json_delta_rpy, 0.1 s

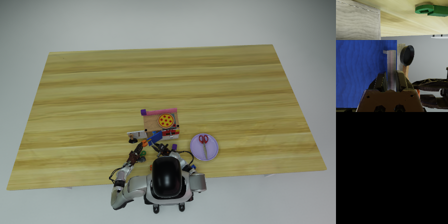R 269 84 111, 56 81 -18, -82 57 1, 11. L 261 154 164, 86 -51 -1, 2 1 100, 19. Camera -110 -7 1299, 46 -1 -89, -4 -100 -1

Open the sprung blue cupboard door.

{"right": {"grip": 0.03}, "left": {"grip": 0.00}}
